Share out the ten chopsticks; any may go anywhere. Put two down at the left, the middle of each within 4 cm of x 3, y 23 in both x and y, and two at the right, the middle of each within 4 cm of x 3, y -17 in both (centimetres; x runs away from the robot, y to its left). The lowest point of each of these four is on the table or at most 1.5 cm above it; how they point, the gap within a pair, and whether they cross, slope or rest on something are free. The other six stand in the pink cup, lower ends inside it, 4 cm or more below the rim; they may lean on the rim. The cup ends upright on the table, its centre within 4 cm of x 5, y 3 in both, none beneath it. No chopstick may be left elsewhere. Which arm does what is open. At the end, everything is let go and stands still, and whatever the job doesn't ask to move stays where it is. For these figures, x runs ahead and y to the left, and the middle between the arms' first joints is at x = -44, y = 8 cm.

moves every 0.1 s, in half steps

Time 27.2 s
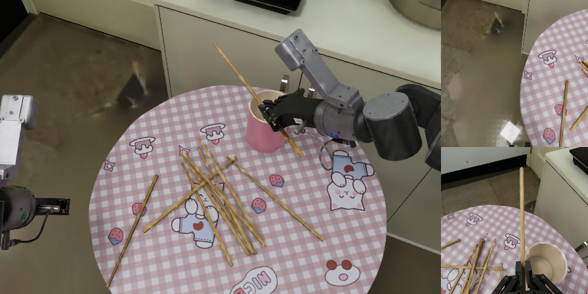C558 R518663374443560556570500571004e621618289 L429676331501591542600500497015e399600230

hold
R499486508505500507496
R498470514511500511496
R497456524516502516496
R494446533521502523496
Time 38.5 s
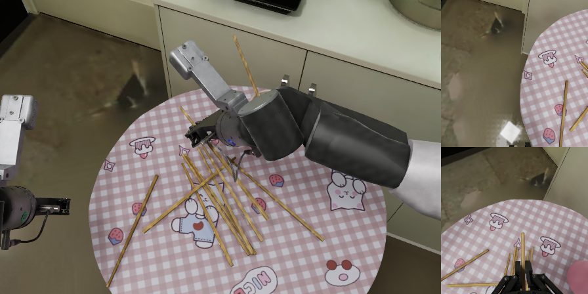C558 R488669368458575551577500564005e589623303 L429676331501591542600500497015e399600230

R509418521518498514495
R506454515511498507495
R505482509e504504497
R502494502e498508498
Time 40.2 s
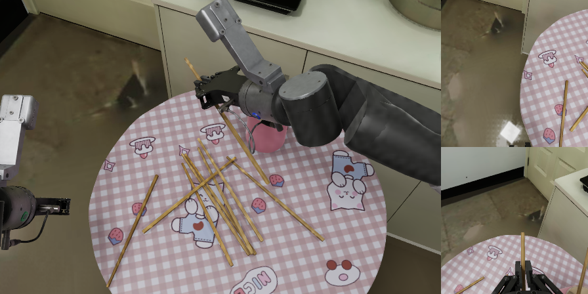C558 R491645376445554563575500566005e600621301 L429676331501591542600500497015e399600230

R535408555529500526495e545502481
R542418566529500526495e539506481
R542430570527498526495
R546454570524500521495
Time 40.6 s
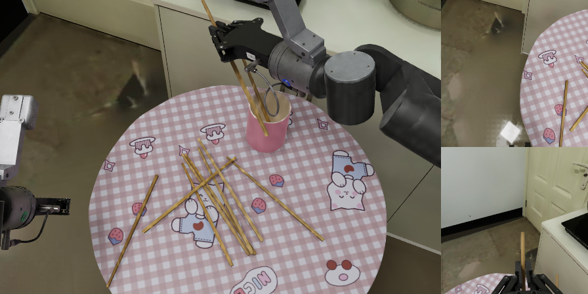C558 R497627389435527571574500567005e607621298 L429676331501591542600500497015e399600230

R542468564520502519495
R537480557516502516495
R548498548522500519495
R559516540527500524495
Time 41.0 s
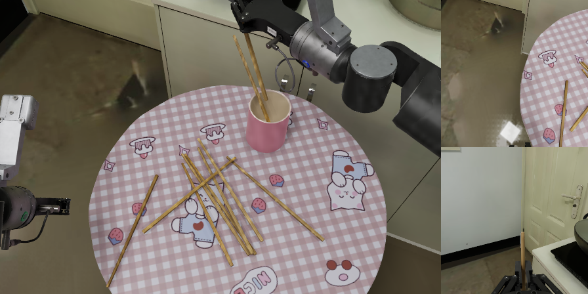C558 R505621399432504573573499568005e609623296 L429676331501591542600500497015e399600230

R557560513516500516495
R540578485507500507495
R532578472505500505495e515544464
R521558478e507536473
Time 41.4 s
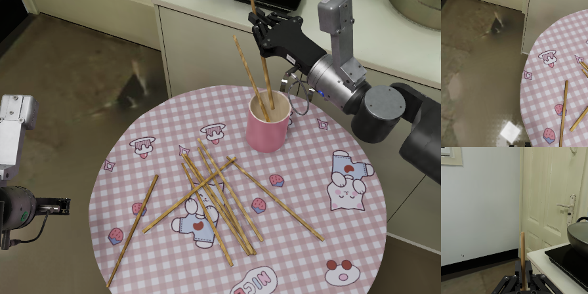C558 R513632398432494573574499568005e612630290 L429676331501591542600500497015e399600230

R516554482499500504495
R514546484
R514556484500500502495
R512544487
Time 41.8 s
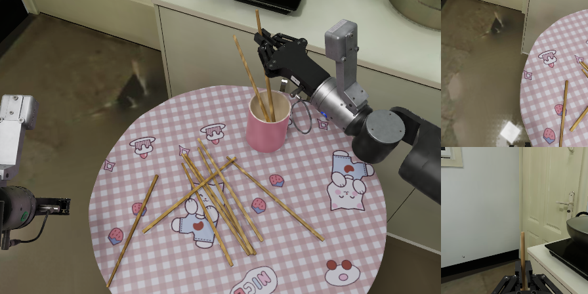C558 R516640395433491573574500567005e613634287 L429676331501591542600500497015e399600230

R509538489500500500495
R507530491
R505528493
R503522492500498500495
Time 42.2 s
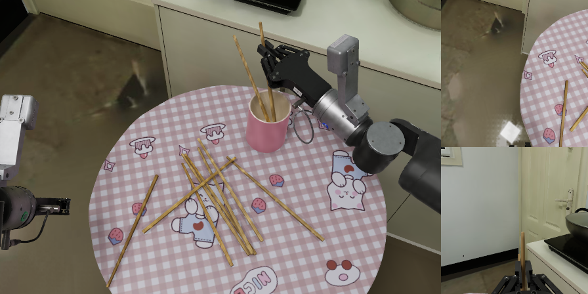C558 R517645393433490573574500567005e613636285 L429676331501591542600500497015e399600230

R503518494
R503520494
R503520494
R503520492
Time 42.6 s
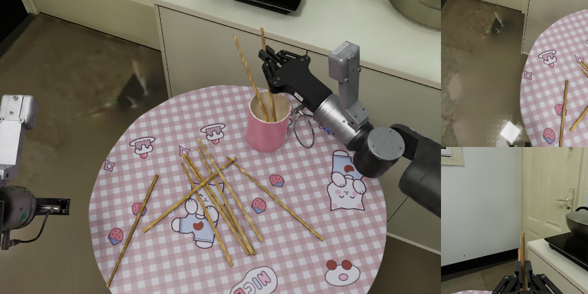C558 R518648393433489573574500568005e613636285 L429676331501591542600500497015e399600230

R501514494
R501508496
R500506498
R500506498
R500506498
R498504498
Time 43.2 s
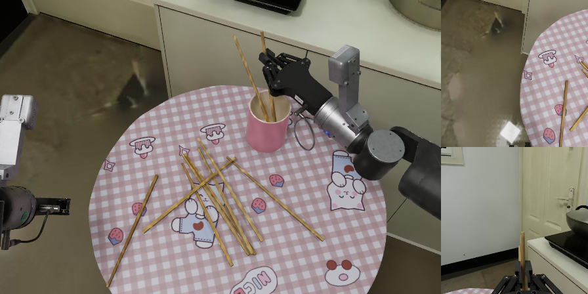C558 R518649392433490573574500568005e613637284 L429676331501591542600500497015e399600230

hold
hold
hold
R500502498502500500514
R502500498502500500510
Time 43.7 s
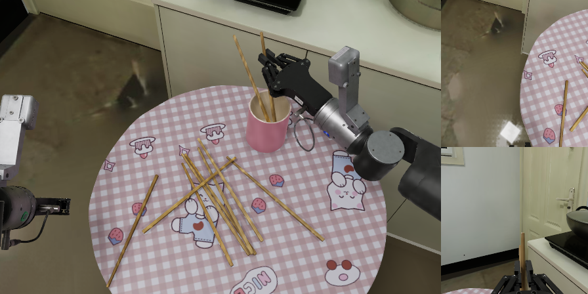C558 R518649392432489573573499568011e614636284 L429676331501591542600500497015e399600230

R514500486498500500507
R525496475
R527506463487504488500
R522516456477508477500
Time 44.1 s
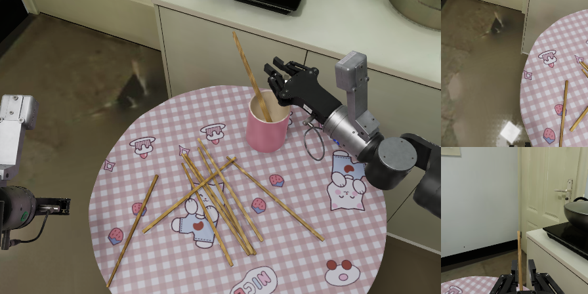C558 R522651387434500575575500566015e619634281 L429676331501591542600500497015e399600230

R494522455475506475500
R474532464473504476500
R459536471473504476500
R454534478475506477500
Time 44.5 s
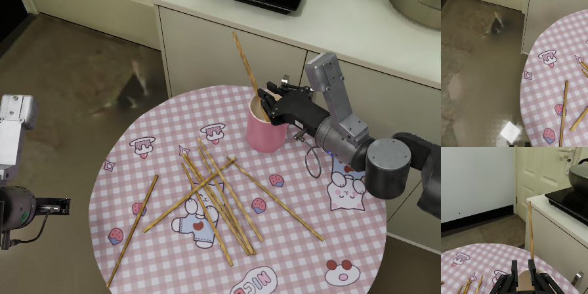C558 R519659381439525575578499563015e622631281 L429676331501591542600500497015e399600230

R449536475472506478500e457520525
R448536477472506480500e448524526
R448534477472506482500
R448536479472506480500
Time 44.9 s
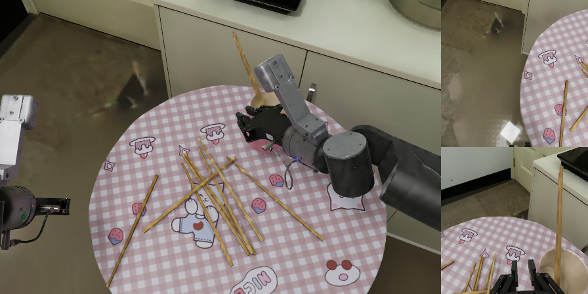C558 R509671374451554568581500559015e610635288 L429676331501591542600500497015e399600230

R450536482472506480500
R448538481472506480500
R452540484472506480500
R454540484470506482500
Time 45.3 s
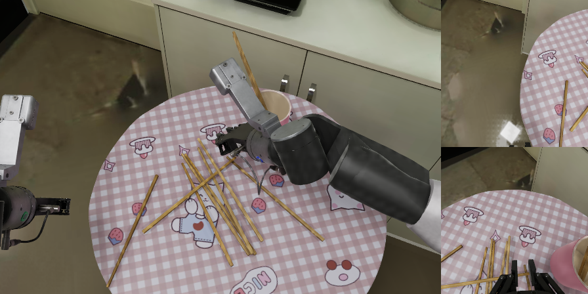C558 R500682369464575555583499555015e595637294 L429676331501591542600500497015e399600230

R472520495483504490500
R480520499487504492500
R490534499483506490500
R486534498483506490500
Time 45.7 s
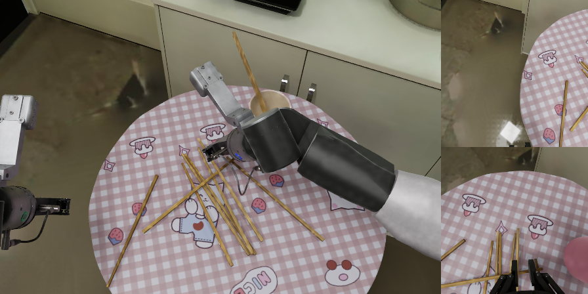C558 R496689368471584546585500553015e584637296 L429676331501591542600500497015e399600230

R492518501491504493500
R494514503493502495500
R498516504493502495500e484480514
R498516504493504495500e486476516
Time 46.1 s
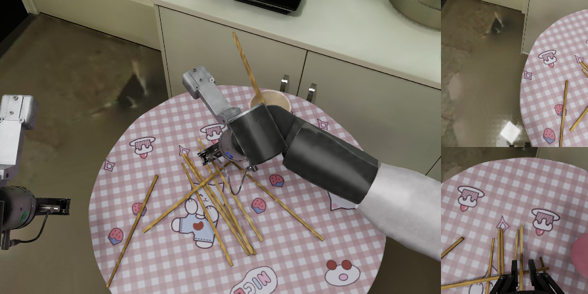C558 R495693367476588540586500552015e579635298 L429676331501591542600500497015e399600230

R499510506495502495500
R499506506
R499508504496502498500
R500512502496502498500
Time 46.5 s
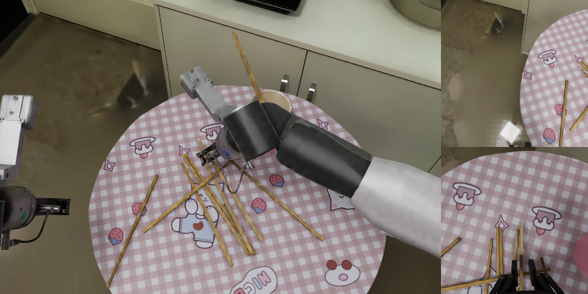C558 R495695367478590537586500551015e576633299 L429676331501591542600500497015e399600230

R500512502496502498500e491482511
R500506502e495482509
R503496508
R503496506
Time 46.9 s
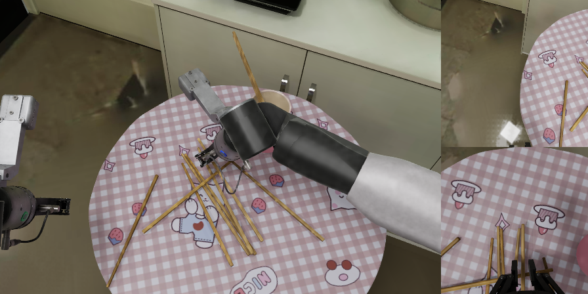C558 R495697367479591535586500551015e575631300 L429676331501591542600500497015e399600230

R503500504
R503498504
R501498504
hold
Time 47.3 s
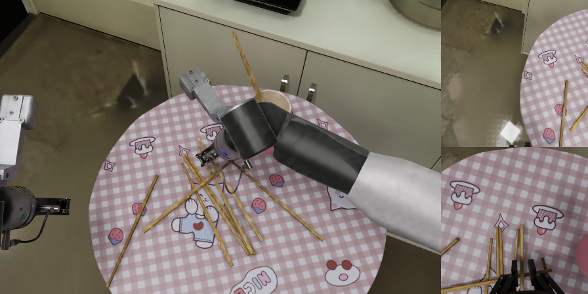C558 R495697367479591535586500551015e576631300 L429676331501591542600500497015e399600230

hold
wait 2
R498510500
R498518500
R499518496
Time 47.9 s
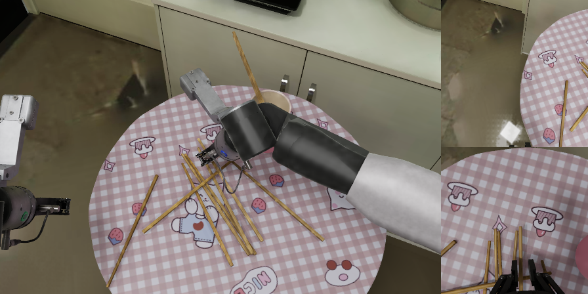C558 R495698368479591536586500550015e575631300 L429676331501591542600500497015e399600230

R499516496
R499516496
R499518496e497492506
R499520496e497490506
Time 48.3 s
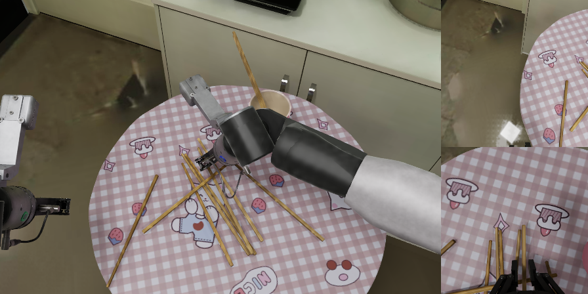C558 R494701367479591536586501550015e575631300 L429676331501591542600500497015e399600230

R504514501
R504508502
R502504500
hold
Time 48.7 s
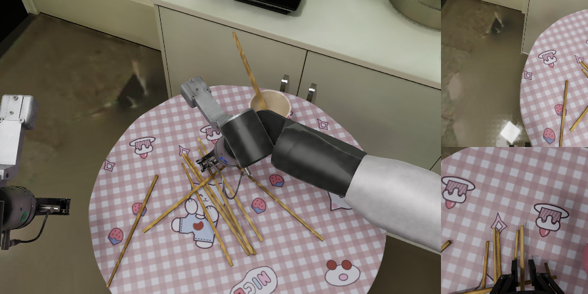C558 R495703368479591536586500550015e575631301 L429676331501591542600500497015e399600230

hold
hold
R500502498500500498485
R500502498500500498485
R498504498500500500494
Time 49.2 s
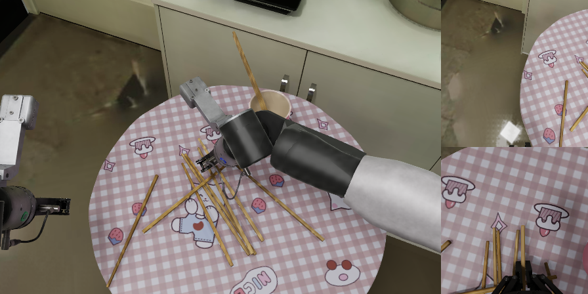C558 R495703368479591536586500550004e575631301 L429676331501591542600500497015e399600230

hold
R500486498502500500500
R500468498504498502500
R496434499511496507496
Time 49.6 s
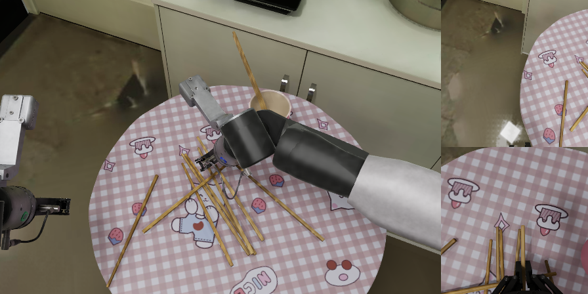C558 R495700367478590537586500551004e576631301 L429676331501591542600500497015e399600230

R499412504517498510496
R497396508521496513496
R498392512523496513496
R502388516524496515496
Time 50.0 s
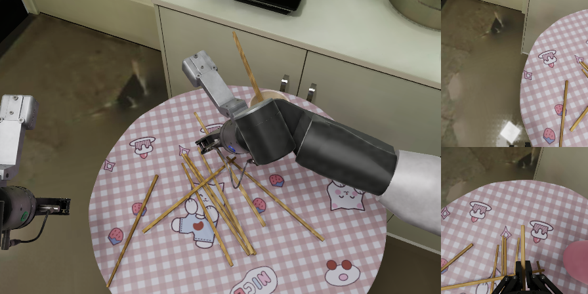C558 R494681368470583548585500553004e585629301 L429676331501591542600500497015e399600230

R503388521524494515496
R505406521522494515496
R506420519521496513496
R507458511511498505496
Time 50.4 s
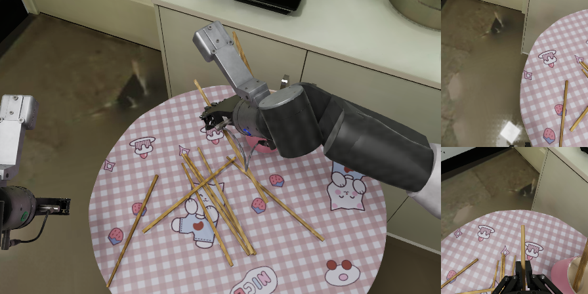C558 R495662372460570559583500556004e594625301 L429676331501591542600500497015e399600230

R503484504
hold
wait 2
R501480506505500505496
R503462510509498507496
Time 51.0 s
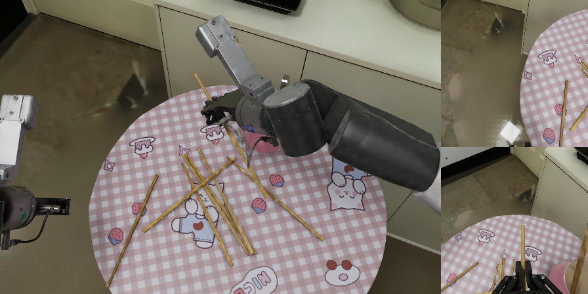C558 R495658373458567561582500557004e596625301 L429676331501591542600500497015e399600230

R509434523519496512496
R514412536526496517496
R521408545529494522496
R524412549529494522496
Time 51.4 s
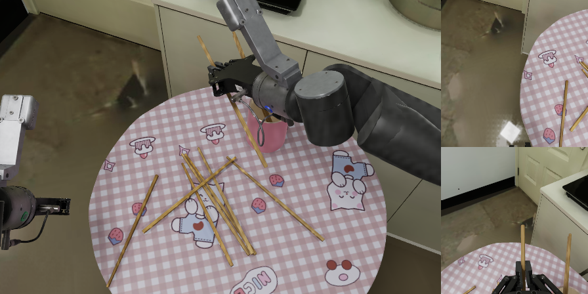C558 R497641380447548570580500561004e603622299 L429676331501591542600500497015e399600230

R533424561529496522496e536502482
R534430567529494522496e528506483
R540460568524496521496
R540474566522498519496
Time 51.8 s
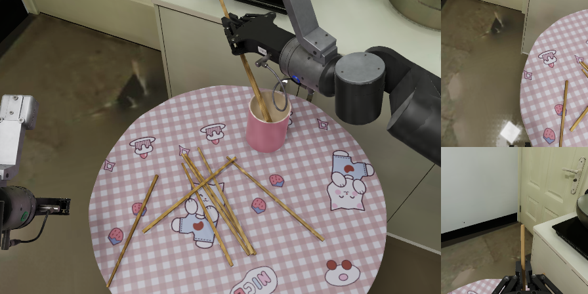C558 R502627393437523574576499565004e609623296 L429676331501591542600500497015e399600230

R532486552516498514496
R540510537518498516496
R549528528524496521496
R550566506514498514496
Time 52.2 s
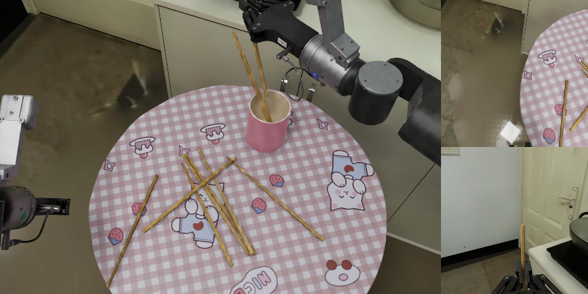C558 R510627399433502574574499567004e611626293 L429676331501591542600500497015e399600230

R538582485505500507496
R526580473503498504496
R518554482
R516550488500502500496e503526478
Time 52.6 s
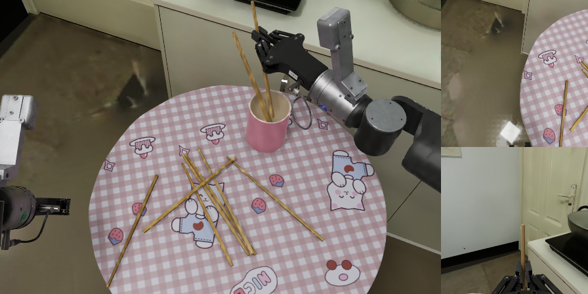C558 R515639396432497574574499568004e614631288 L429676331501591542600500497015e399600230

R514542488504500502496e501528480
R512552485
R511540491
R507528493500500502496
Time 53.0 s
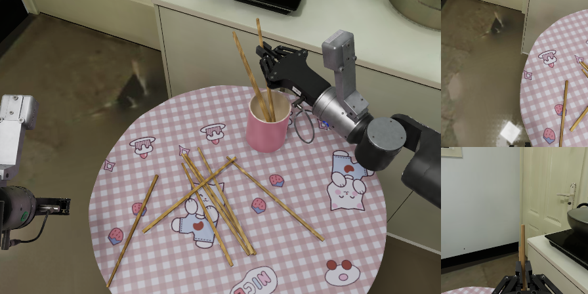C558 R516645393432496573574499568004e614634286 L429676331501591542600500497015e399600230

R507526493
R505526495
R503522494
R502516496
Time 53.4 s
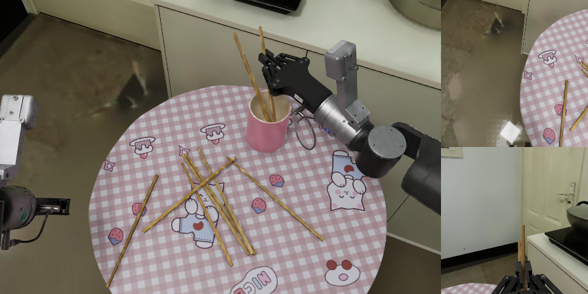C558 R518649392432495573574499568004e614635285 L429676331501591542600500497015e399600230

R502516496
R502516496
R503520494500500500496
R501514496
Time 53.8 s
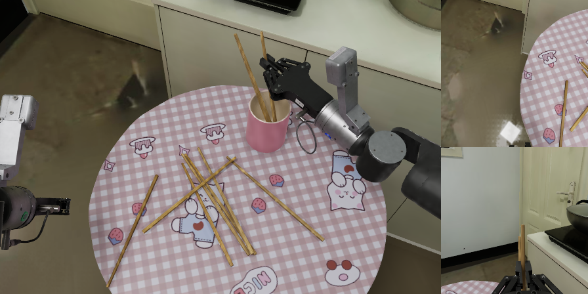C558 R518652392432494573574499568004e614636284 L429676331501591542600500497015e399600230

R500510498
hold
hold
hold
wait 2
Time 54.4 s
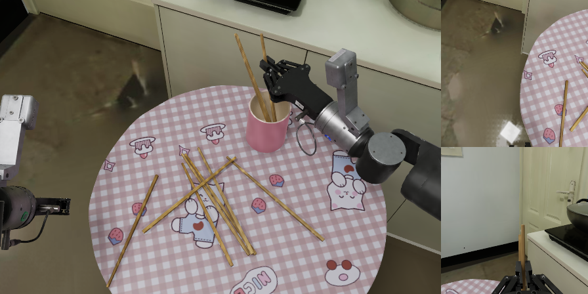C558 R519652391432495573574499568004e614636284 L429676331501591542600500497015e400600230

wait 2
R500500500500500500514 L517504506500506500500
R500500500500500500511 L535510512498512502500
R507498491500500500508 L555516515496518501500
R516496484 L564520518494522499500
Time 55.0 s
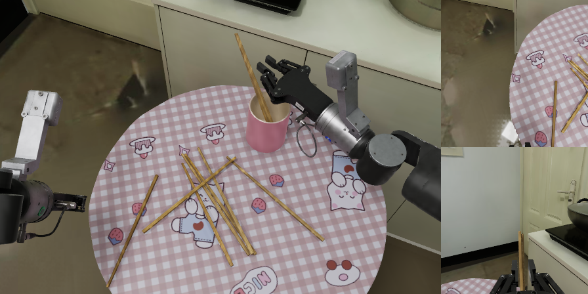C558 R519652390432495573573499568014e616636283 L437677334505591541599501487015e401601235

R523496481 L568520519494524499500
R533500476493504493500 L566520518494524501500
R544504469486506486500 L568522519494526501500
R548500468484506486500 L566522520494526501500
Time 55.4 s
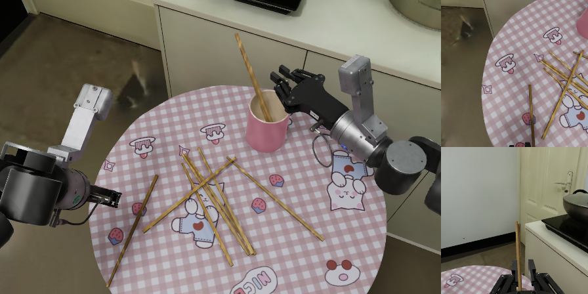C558 R526653385434504575575500566014e623632279 L451681338511593536595500469015e405602245

R548508474484506486500 L566520520496526503500
R547516478482504484500 L568520521496526503500
R549518480482506484500 L568518519494526501500
R551516482484506484500 L566518520496526501500
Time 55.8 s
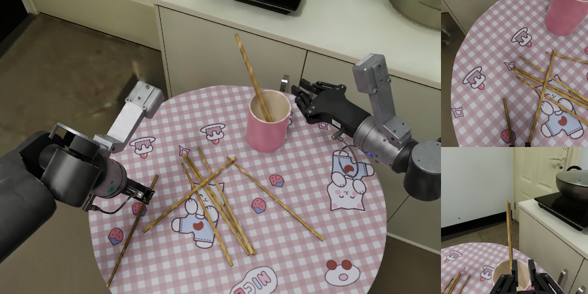C558 R535658380438522575577500563014e631624275 L465685341516594530588500452015e412603256

R547518482482506484500 L566518522496526503500e545480558
R546520486482506484500 L564518520496526503500e549476559
R550518484480506483500e521478480 L552528523497528506500
R561524481476508481500e521476478 L546546518495530505500
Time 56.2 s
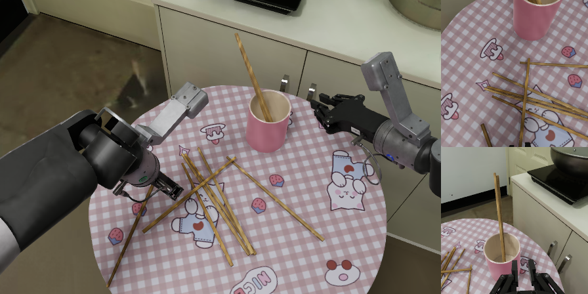C558 R545664376445541573580500560014e636619271 L477690345520595523576500435015e421600266

R544516485483506488500 L529538510496520503500
R544518485484506486500 L513532506498512504500
R555526481478506483500 L503534506499512504500
R542512489485506488500 L504528501500510502500
